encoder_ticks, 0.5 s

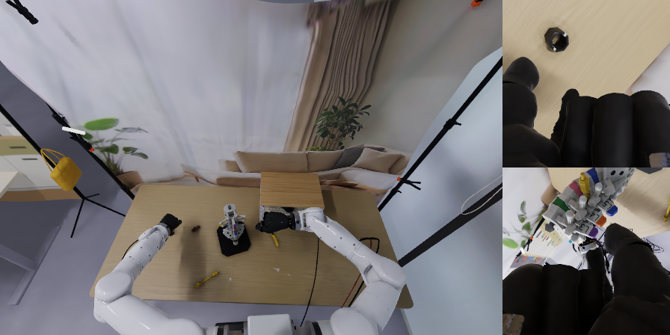R joints -28 -39 18 -92 -70 -38 -39, 450 -24 311, 2 55 -84, -12 -83 -55, 16, tips 5 -132 204, 13 -150 195, -20 -127 106, -7 -125 94, 13 -116 90. L joints 11 -28 27 -68 41 -4 8, 563 454 107, 5 13 -99, 98 -18 3, 44, tips -26 127 209, -6 179 206, -19 130 105, -5 128 94, 12 123 87. Camera -52 61 1270, 67 -4 -74, -5 -100 1
1729,1606,2254,1000,1249,1613,1603,16,5,-132,204,13,-150,195,-20,-127,106,-7,-125,94,13,-116,90,2168,1726,2353,1276,2510,2005,2142,44,-26,127,209,-6,179,206,-19,130,105,-5,128,94,12,123,87

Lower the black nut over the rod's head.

1729,1606,2254,1000,1249,1613,1603,19,6,-133,204,13,-150,194,-20,-127,106,-7,-125,94,13,-116,90,2229,1654,2315,1344,2508,2059,2073,47,-25,128,209,-6,179,206,-19,130,105,-5,128,94,12,123,87
